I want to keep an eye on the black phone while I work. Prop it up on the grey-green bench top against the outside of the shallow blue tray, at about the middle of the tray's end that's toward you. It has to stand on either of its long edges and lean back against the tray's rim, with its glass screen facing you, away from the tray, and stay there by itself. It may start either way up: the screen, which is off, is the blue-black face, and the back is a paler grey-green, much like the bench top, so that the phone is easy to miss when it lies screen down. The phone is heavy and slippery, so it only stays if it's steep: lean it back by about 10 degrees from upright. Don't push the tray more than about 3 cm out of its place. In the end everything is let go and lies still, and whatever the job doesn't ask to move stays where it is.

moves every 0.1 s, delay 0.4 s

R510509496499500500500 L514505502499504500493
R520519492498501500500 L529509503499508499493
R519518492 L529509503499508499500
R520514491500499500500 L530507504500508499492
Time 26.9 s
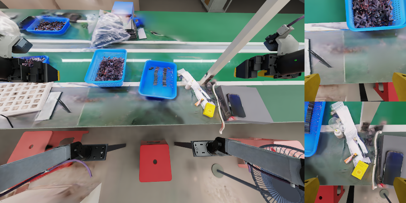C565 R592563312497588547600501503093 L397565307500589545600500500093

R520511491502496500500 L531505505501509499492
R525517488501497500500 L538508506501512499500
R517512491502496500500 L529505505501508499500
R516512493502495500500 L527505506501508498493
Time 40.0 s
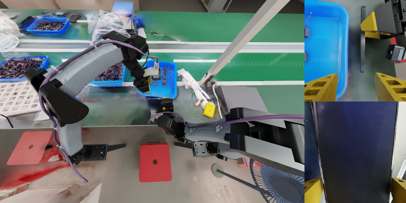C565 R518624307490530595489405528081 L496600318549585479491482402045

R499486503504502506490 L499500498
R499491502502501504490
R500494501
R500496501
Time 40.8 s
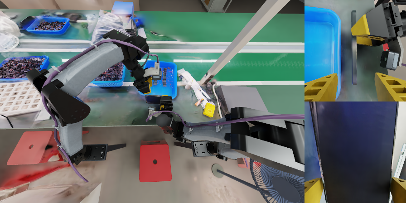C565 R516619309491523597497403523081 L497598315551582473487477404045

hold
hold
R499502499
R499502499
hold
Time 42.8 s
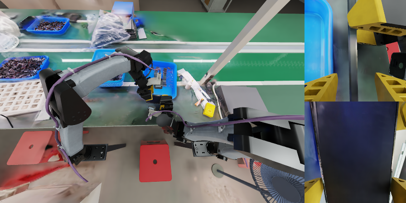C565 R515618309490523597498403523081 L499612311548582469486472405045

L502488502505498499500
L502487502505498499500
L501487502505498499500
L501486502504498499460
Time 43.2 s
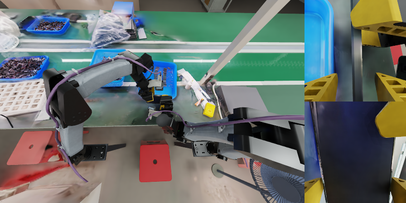C565 R515618309490523597498403523081 L501615312549582470486474405045

L500486502504499498460
L500491502502499499475
L501495501501500499490
R502502500 L502496500500500498490
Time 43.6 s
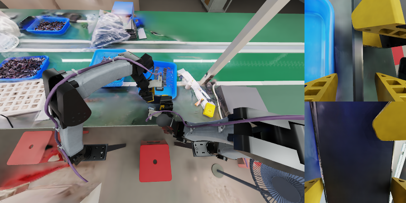C565 R515618309490523597498403523081 L501614311549583472487475404025

R502502500 L502496500500500498490
R502502500 L502496500
R501502499 L502496500
R501502499 L502496501
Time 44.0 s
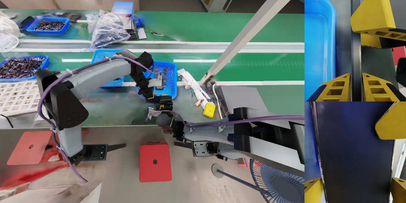C565 R515618309490523597499403523081 L501613312548584474488477403010

R501502499 L502496500
R502502500 L502496500
R502502500 L502496500
R502502499500500499514 L502496500
R501502499500500499513 L502496500
R501502499500500499511 L501497500
R502502500 L501498500
R502502500
R502502500 L501502498
R501502499 L501502499
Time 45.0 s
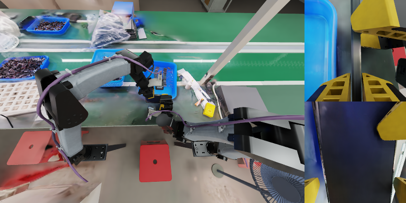C565 R515618309490523597499403523093 L501612312549583475488478403010

R501502499 L501502499
R502501495 L500502499
R503500491 L500502499
R504498483 L500502499
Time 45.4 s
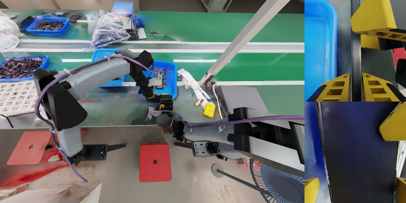C565 R515617309490523597499403523093 L501611312550583475488478403010

R504497476 L500502499
R512493471498503500500 L497509504502500501490
R523491469496506502500 L494517508504500502490
R538487478495510505500 L492522510506500503490
R548487485494512506500 L489525512507500503490
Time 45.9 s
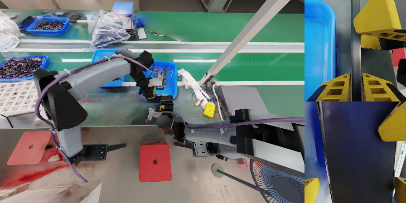C565 R514616306488522597499403522093 L502611311550582474487477404010

R552492492494512504500 L488522515508500503490
R551495494495511502500 L489516515508499503490
R547497496496510500500 L491509514508499503490
R542498498496509499500 L492506512507499504490
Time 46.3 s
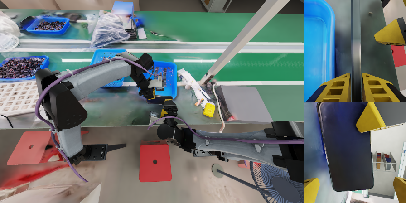C565 R518612298487525596507404526093 L502614311550582474487477404010

R537497500497508498500 L492505509506500504490
R529499500497506497500 L491505509506500504490
R525501499497505497500 L491505508506500504490
R521501499497504497500 L492504507505499504490
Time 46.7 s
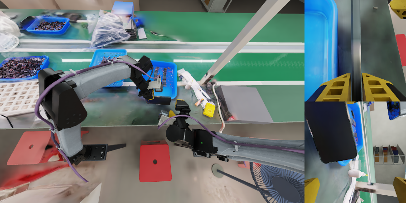C565 R531607296492529595517406530093 L501618313551582476487479403010

R520501499498504497500 L494502505503499503490
R518501499498503498500 L497499504
R517501498498503498500 L499497502
R517501499497503498500 L500497501
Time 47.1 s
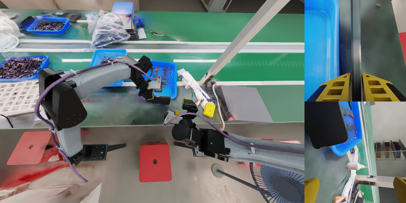C565 R537606296496531595520407531093 L500620314549584478487482402010

R516500499497503498500 L501497500
R513502499497502498500 L501497500
R510503499498502498500
R508504499498501497500
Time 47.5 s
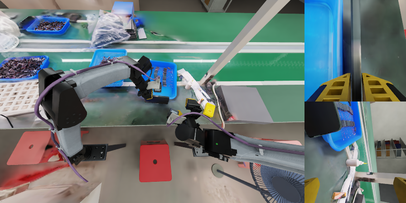C565 R540605295497531595521407531093 L499620315547586480488484402010

R507504499498501497500
R507504499498501498500
R506503500498501498500
R505502500
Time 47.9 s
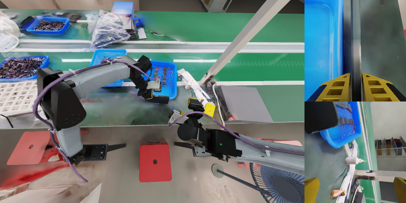C565 R542604295497531595522407531093 L499619315548586480488484402010

R504502500
hold
hold
hold
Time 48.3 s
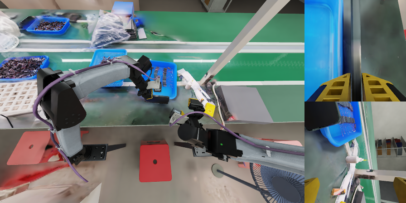C565 R543605295498532595520407532093 L499619315548586480488484402010

hold
hold
L501502502
L501505505
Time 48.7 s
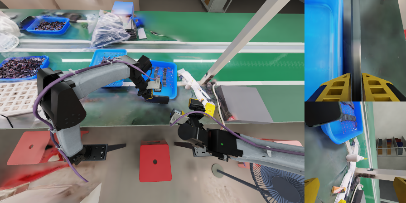C565 R544605295499533594519408533093 L499619315548586480488484402010

L501507507
L501511508
L501515508
L501520507497501502490
L501524506496501503490
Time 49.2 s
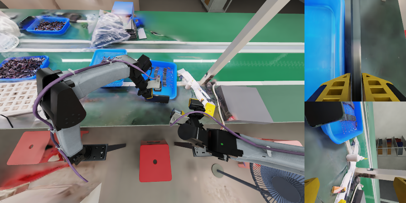C565 R544605295499533594519408533093 L499618316548585481488485402010

L500527504494501504490
L499528503494501504490
L498527504494501504490
L497527502495500503490
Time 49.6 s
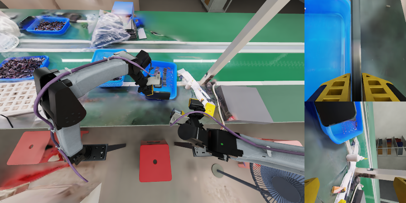C565 R544605295499533594519408533093 L500615321551585485488490401010

L498528501495500503490
L498529499495500503490
L498531499495500503490
L498532499495500503490
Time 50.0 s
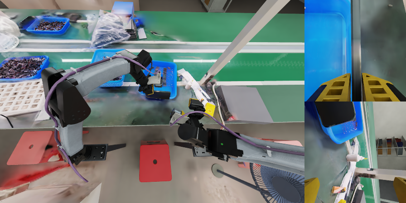C565 R544605295499533594519408533093 L500616321550585484487489401010

L498533499495500503490
L498533499495500503490
L498533499495500503490
L498533499495500503490
L498533499495500503490
L498529498496500503490
L498519498497500502490
L499506499
L499507499
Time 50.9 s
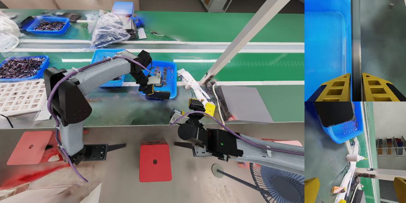C565 R544605295499533594519408533093 L500618322550585483487487402010

L499506499
L499506499
L499506499
L499506499
L499506499
L499503499
L499501500
L499499501
L499498501
L499498501
L499498501
L499498501
L499498501
L499498501
L499498501
L499498501
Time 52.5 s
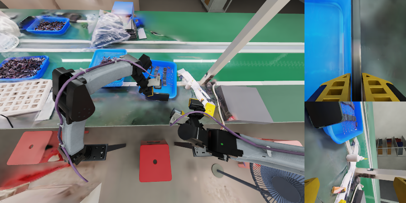C565 R544605295499533594520408533093 L500623322549585480488484402010

L499498501
L499498500
L499498501
L499498501
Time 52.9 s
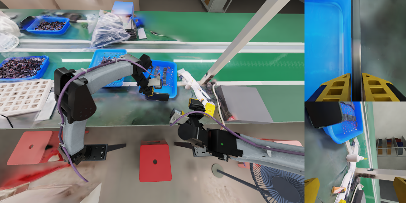C565 R544605295499533594520408533093 L500623322549585480488484402010

L500498501
L500498501
L500498501
L500498501
L500498501
L500498501
L500498501
L499498501
L500498501
L500498501
L500498501
L500498501
L500498500
L500498500
L500498499502500499490
L500498497504500499490
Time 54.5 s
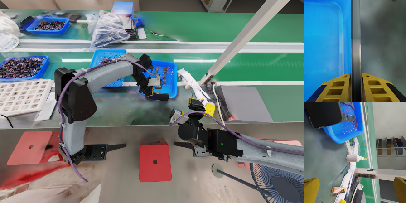C565 R544605295499533594520408533093 L500623322548585480487484402010

L499498497504500500507
L499498497503500500500
L499498497
L499498497
L500498497
L499498497502500500514
L500499497
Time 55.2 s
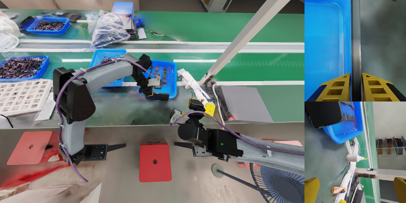C565 R544605295499533594520408533093 L500623322549585481487485402010

L500496497502500500496
L503491498502500499488
L503490498501500498493
L502493498
L502498497
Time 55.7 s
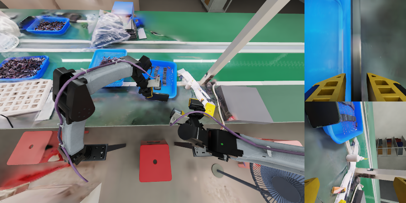C565 R544605295499533594520408533093 L499625322547586482488486402018

L501501497
L501502497
L501502497
L501502497
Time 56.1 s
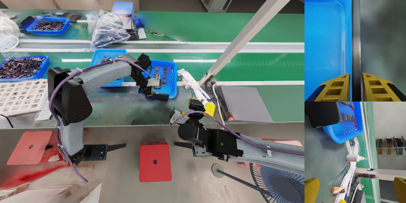C565 R544605295499533594520408533093 L499622322548586484488489401012

L501501497
L501501498
L502501498499500500507
L502501498499500500507
L501500498
L501501499
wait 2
L499500501499500500505
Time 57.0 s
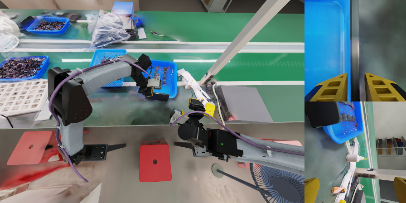C565 R544605295499533594520408533093 L499622322548586484488489401018

L499499501499500500505
L500497501500500500511
L500496502500500500509
L500492503500500500516
L500488503500500500511
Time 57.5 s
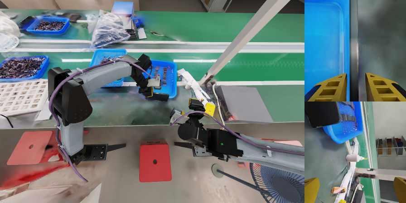C565 R544605295499533594520408533093 L499622322549586484488488401022

L500481504500500500519
L498477503499500501514
L492470501498500501540
L486466497497500502538
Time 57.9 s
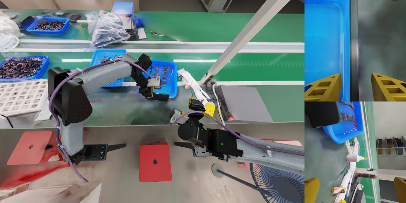C565 R544605295499533594520408533093 L500621322549586484487489401039

L473465490496500503522
L460461486497500503500
L457459486
L459459487
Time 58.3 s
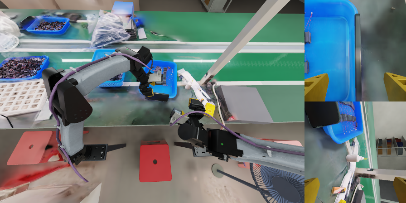C565 R544605295499533594520408533093 L501611323551585486487491401089

L472474488
L483491489498503502500
L489502492497503502500
L491503494497502502500
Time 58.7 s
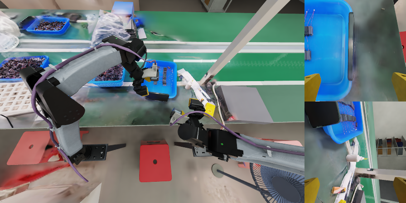C565 R544605295499533594520408533093 L492599321551585486490490401092

L491502496498502502500
L492502496498502502500
L493502498
L494501499
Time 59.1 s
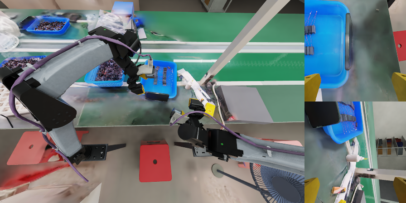C565 R544605295499533594520408533093 L489597320550585486489490401092

L497501500
hold
hold
hold
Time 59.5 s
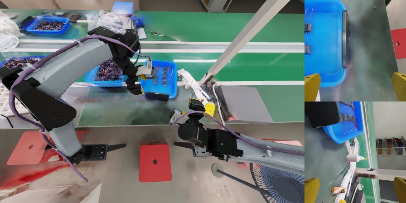C565 R544605295499533594520408533093 L488597319549586484488488401092

hold
hold
hold
hold
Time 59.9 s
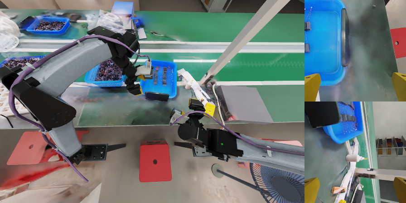C565 R544605295499533594520408533093 L487597319549586483487488402092

hold
hold
hold
hold
